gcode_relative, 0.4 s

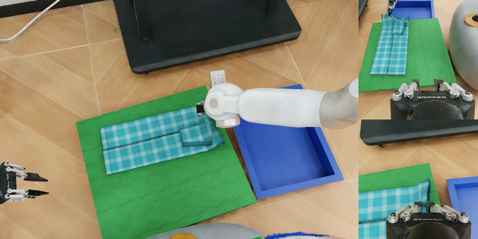R 610 -186 181, 45 -5 -89, -11 -99 0, 12. L 413 296 332, 0 -64 -77, -100 0 0, 31. Camera 65 40 1208, 46 -11 -88, -24 -97 0

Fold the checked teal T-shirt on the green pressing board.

T1 G91 G1 X0.1 Y56.7 Z60.8 A-0.1 B-1.7 C3.2 S0.0
T2 G91 G1 X0.0 Y0.0 Z0.0 A0.0 B0.0 C0.0 S31.6
